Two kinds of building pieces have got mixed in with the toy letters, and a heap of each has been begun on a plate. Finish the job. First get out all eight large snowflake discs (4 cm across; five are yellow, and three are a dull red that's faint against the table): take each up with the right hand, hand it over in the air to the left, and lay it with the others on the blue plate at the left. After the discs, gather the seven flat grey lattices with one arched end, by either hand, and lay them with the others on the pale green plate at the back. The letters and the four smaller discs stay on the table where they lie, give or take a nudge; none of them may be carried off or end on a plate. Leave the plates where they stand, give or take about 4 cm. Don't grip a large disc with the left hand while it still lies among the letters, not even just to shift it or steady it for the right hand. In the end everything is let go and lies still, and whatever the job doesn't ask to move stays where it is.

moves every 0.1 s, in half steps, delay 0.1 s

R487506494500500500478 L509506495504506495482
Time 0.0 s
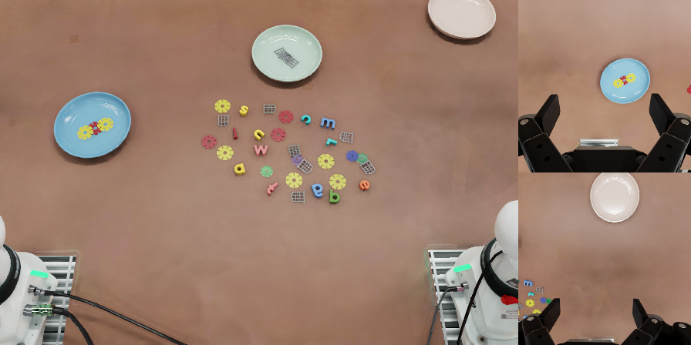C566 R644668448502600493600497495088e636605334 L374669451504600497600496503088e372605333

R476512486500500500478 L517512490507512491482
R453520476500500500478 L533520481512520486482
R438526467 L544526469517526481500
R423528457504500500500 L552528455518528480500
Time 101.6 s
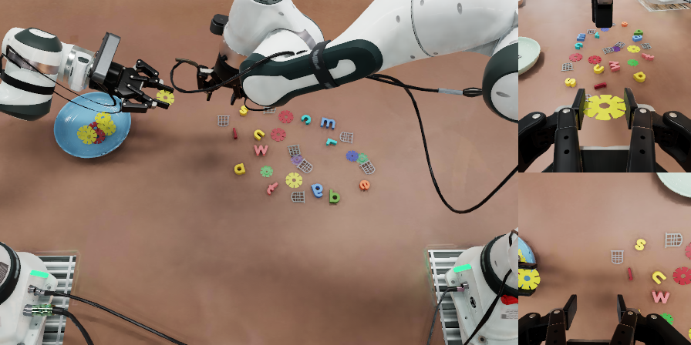C566 R486735405473596504596527497053e598622348 L454739409591537483482500402041e336631358

R573524489502468487500 L397540503503508521490
R572524492502466487500 L397538503502508520490
R570526493504466486500 L395538504502506520490
R569528494504466486500 L396538508502506520490
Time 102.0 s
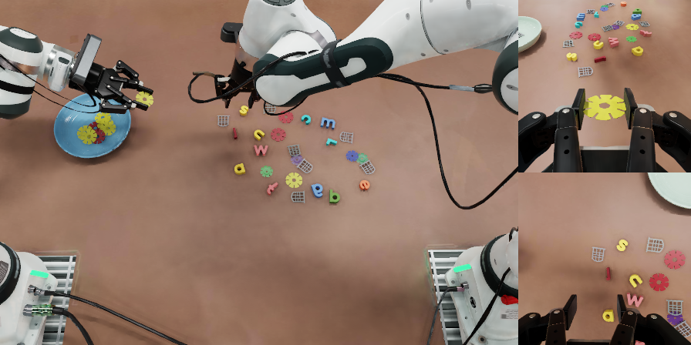C566 R496740404479598501597521512053e601621348 L440744411589543483481501402041e335629355

R568530497504466486500 L397538510501506518490
R568532497505466485500 L398538512501506518490
R566534501507466484500 L400540512501506518490
R564536502507466484500 L401542514501506518490
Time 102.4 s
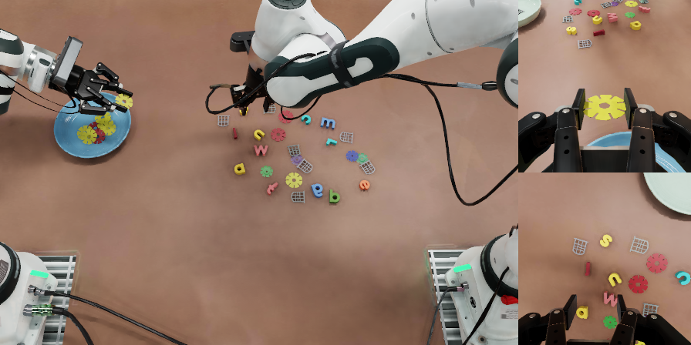C566 R506746404485599498595515526053e603620349 L426749413586549484481501402041e334627352

R562540503507464484500 L403546513501506518490
R559542505507466484500 L407548511500506516490
R542532508506474490500 L431536506499506514490
R533532508506476490500 L442540504498508513490
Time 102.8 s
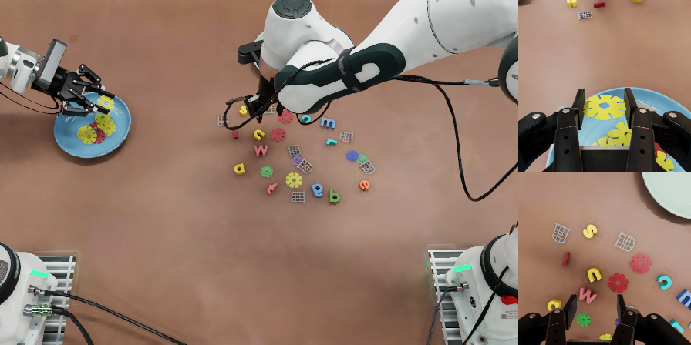C566 R514751403491600498592509539053e604620350 L415754415583554485482502402041e332628352

R525534511504476491500 L454542504500508512490
R521536511504478491500 L458546504500508512490
R515534510505480492500 L465544504499506510490
R509534511503482494500 L476546503498506508490
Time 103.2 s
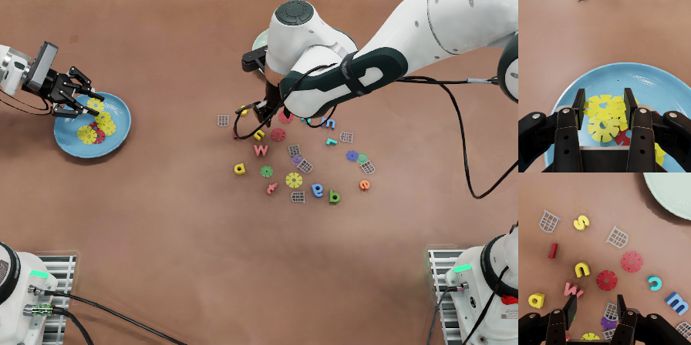C566 R519755403495600498588505548053e604620350 L407758416581557486481501402041e332628352

R504532511504484495500 L486546504498508508490
R500530512504486495500 L490548503500508507490
R498528513504488495500 L494548506499506505490
R495526512504488495500 L494548506499506505490
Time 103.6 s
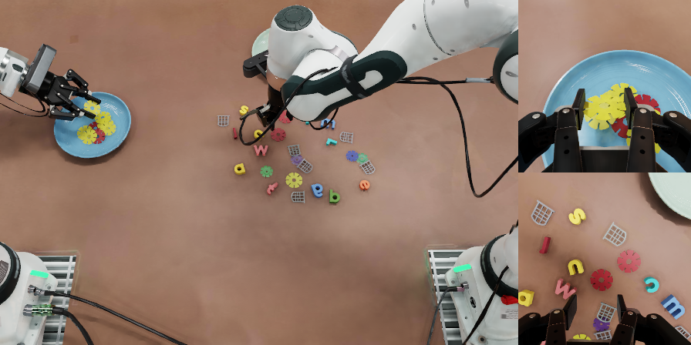C566 R521758403498600498585503553053e603622352 L404761416579559485481501402041e332629353

R494526513504488495500 L492550507499506505490
R492526514505486497500 L492550507501506506490
R489522513503488498500 L493544509501504506490
R488518514503490498500 L497538506500504504490
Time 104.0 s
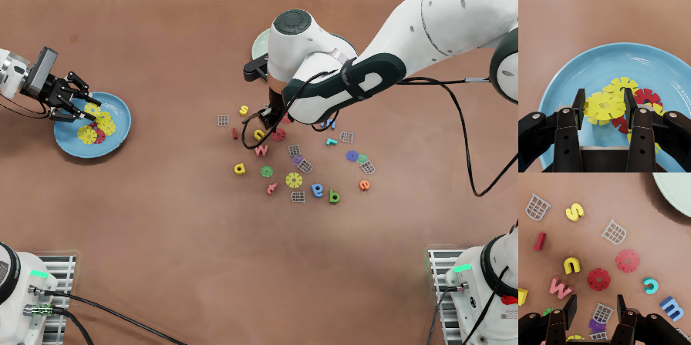C566 R523760403499600498583502555053e603623353 L403764416579560485481500402041e331630354

R486514515504492500500 L498532504500506504490
R486512515504494500500 L498530504500506504490
R484510516504494500500 L496530505500506504490
R484510516504494500500 L496530505500506504490
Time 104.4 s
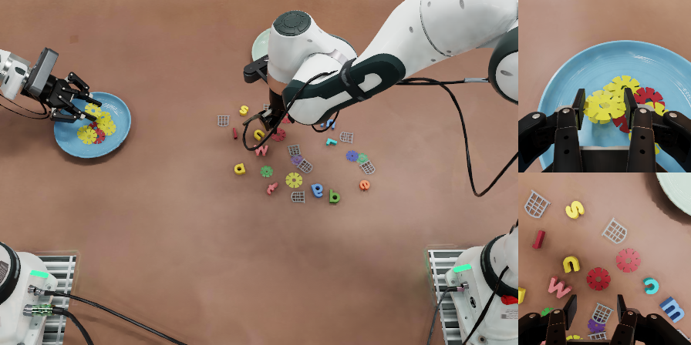C566 R523761402500600498583501556053e603623353 L403765416578560485481500402041e331631354

R486510515504494500500 L498526504
R488510512 L500520504
R492508507 L502510503
R495504503
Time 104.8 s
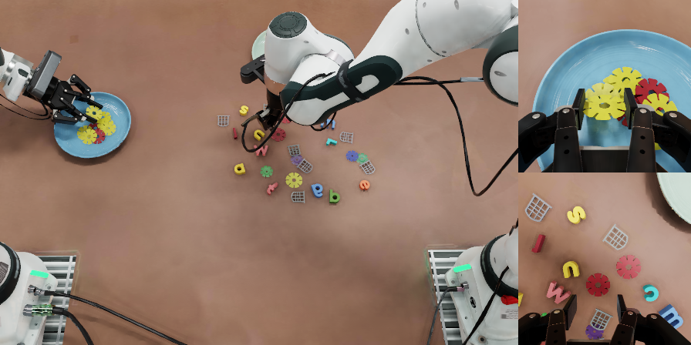C566 R521762404500600500581500558053e602624354 L403768416577561483478501402041e331633356

hold
R502496499 L496494498
R502494499 L498494497
R503496498 L498494497
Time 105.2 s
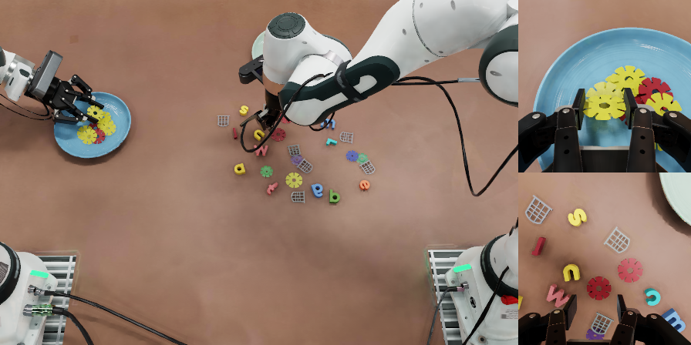C566 R521763405500600500581500559053e601625354 L403769417577561483478500402041e330635357

R503496498 L498494497
R503496498 L498494497
R503496498 L498494497
R503496498 L498494497
R503496498 L498494497
R503496498 L498494497
R503496498 L497496495
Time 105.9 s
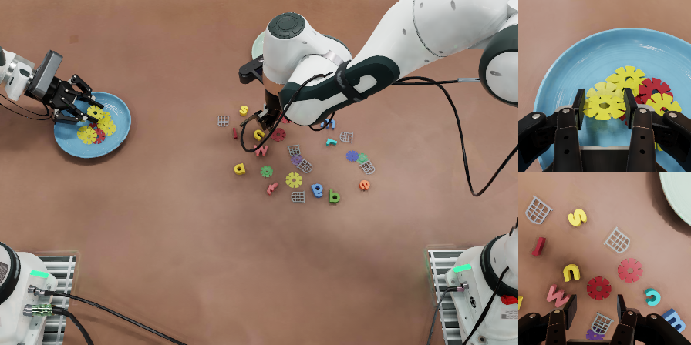C566 R521763405500600500581500559053e601625354 L403769417577561483479500402041e330634357

R503496498 L499496494
R503496498 L499498494
R503496498 L500498493
R503496498 L500500493
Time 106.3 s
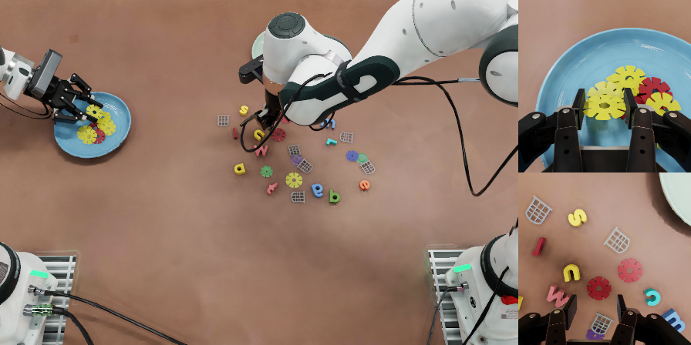C566 R520763405500600500581500559053e601625354 L403768417577562483479500402041e331634357

R505498497 L500500496
R505498497
R504500495
hold
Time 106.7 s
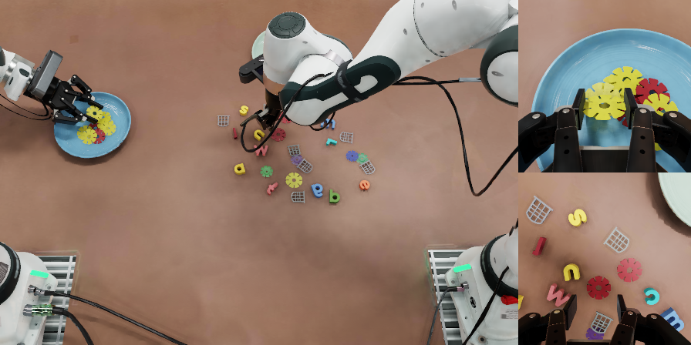C566 R521762405500600500581500559053e601625354 L403769416577562483478500402041e331634357

hold
hold
hold
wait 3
R500520500 L503498501500500500514
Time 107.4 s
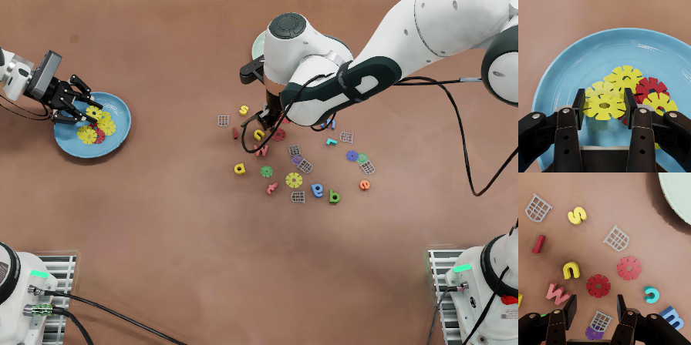C566 R521762404500600500581500559053e601624354 L403768416577562483479500402041e330634356

R501536497500498500500 L503498501500500500511
R501548497500496500500 L503500501500500500511
R498546497 L500500500500500500508
R493550500498496501500
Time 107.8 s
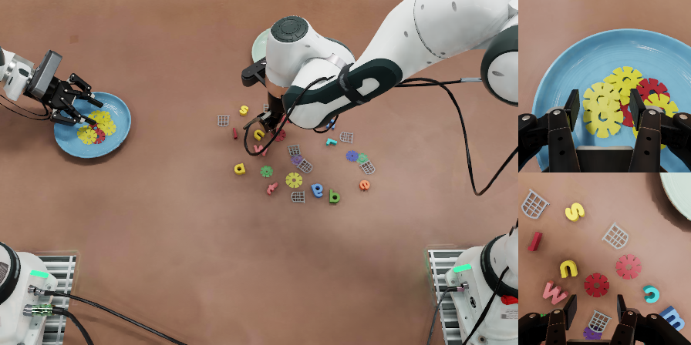C566 R522764404500600501581499559053e601625354 L403768416577562483478500402053e331634356

R489548502
R489546504498496501500
R489544504500494500500
R487542505
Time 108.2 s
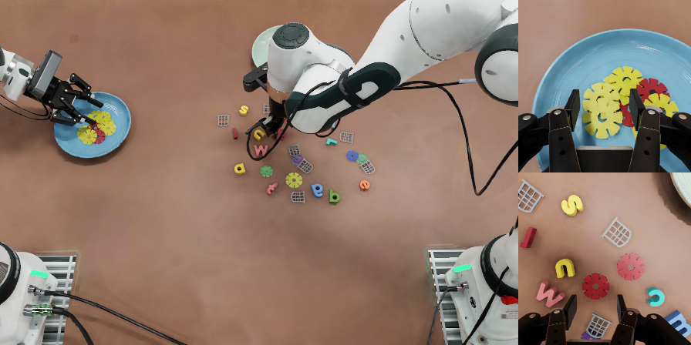C566 R523769403500600500580500560053e601626356 L403768416577561483478500402052e331634356

R487540505
R487536505
R485530506
R486526508
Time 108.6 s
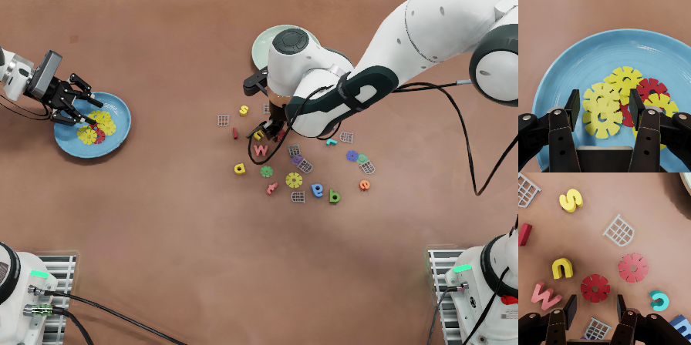C566 R523771402500600500579500561053e600628356 L403768416577561483478500402052e331634356

R486522508
R485520509
R485524509
R486526508
R488522507
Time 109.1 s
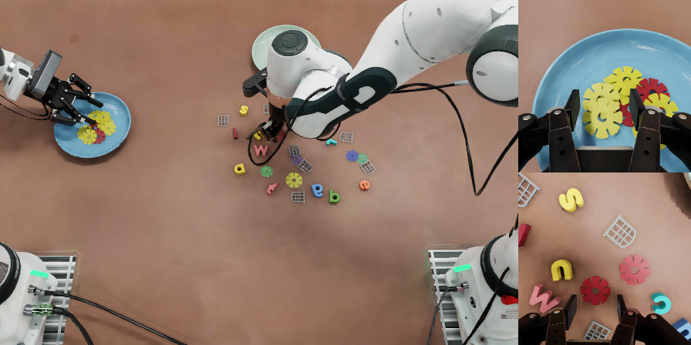C566 R523773403500600500579500562053e599629357 L403768416577561483478500402052e330634356

R491516505
R492508507
R494504506
R494504506
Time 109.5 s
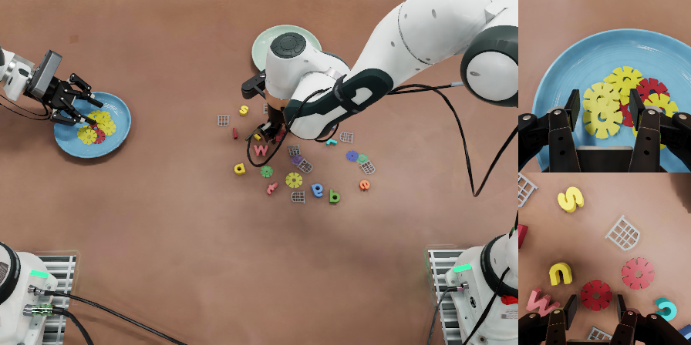C566 R522775403500600500579500562053e598630358 L403768416577561483478500402052e330634356

R495504503
R495504503
R497504502
R498504501
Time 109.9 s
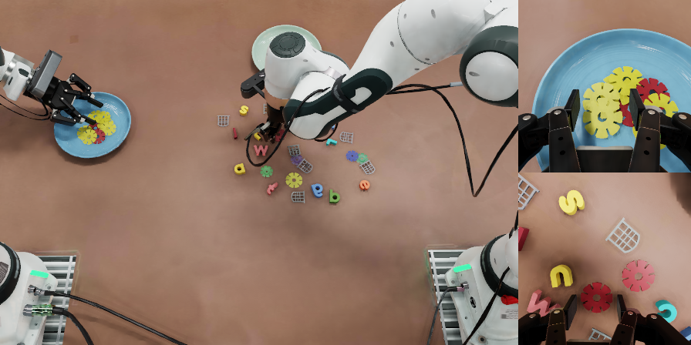C566 R521775403500600500579500562053e598631358 L403768416577562483478500402052e330634356

hold
hold
hold
hold
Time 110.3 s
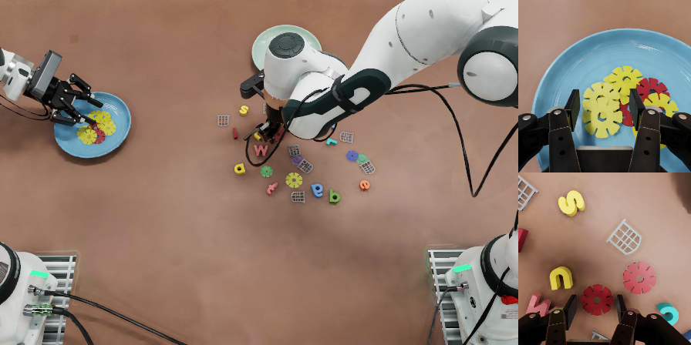C566 R521775404500600500579500562053e598631359 L403768416577562483478500402052e330634356

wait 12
R502496499500498500494
R502496499500498500494
R502496499500498500460
R504498500499500498460
R504498500499500498460
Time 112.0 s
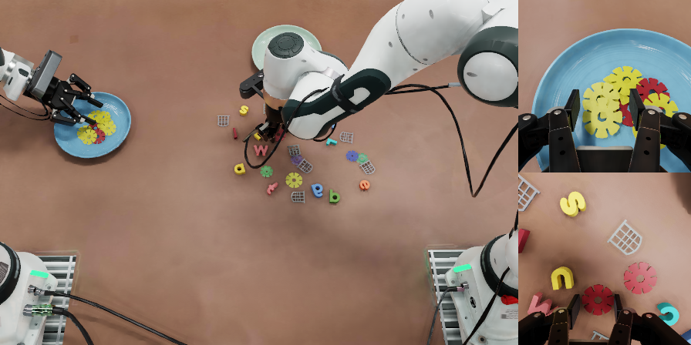C566 R521775404500600500578500562046e598631358 L403768416577561483478500402052e330634356

R506496499499500498461
R504494500500500500461
R503494501498500501461
R503494501
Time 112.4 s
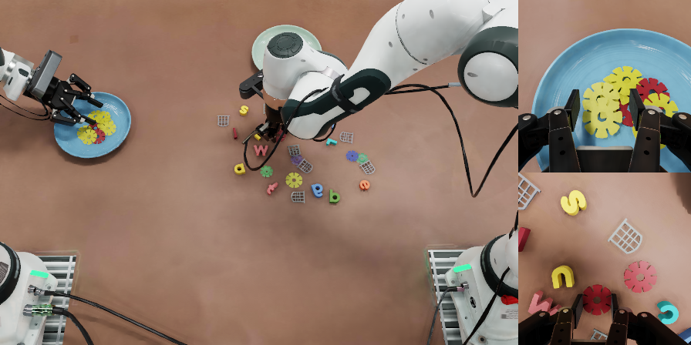C566 R521775403501600500578499562039e598631358 L403768416577561483478500402052e331633356

R503494501
R503494501
R503494501
R501480502 L503482501
R500466500 L503464501
R491444496499504503490 L513440499
R483428494499506505490 L526420496499498498500
R471422490498516508490 L546416491499498494517
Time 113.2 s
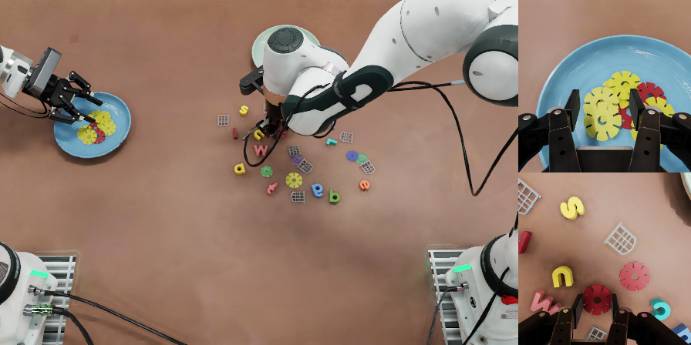C566 R521771404501600501579499562039e599629357 L404765416577561482477500403052e332631355

R461424486494524510490 L562422487498496492517
R450432483494530513490 L574436484498496489517
R443440483492532514490 L583448483498496489500
R436448487493534516490 L586456484497496488500
